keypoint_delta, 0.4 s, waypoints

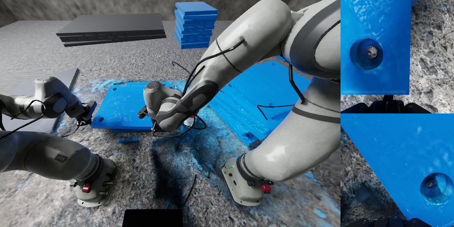R -66 632 336, 1 100 0, 56 0 83, 0. L -529 634 383, -1 100 -2, -1 -2 -100, 0. Camera 721, 0 81 59, 100 0 0

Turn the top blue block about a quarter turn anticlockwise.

R531499538502499504497499496 L537501497504499485501501476
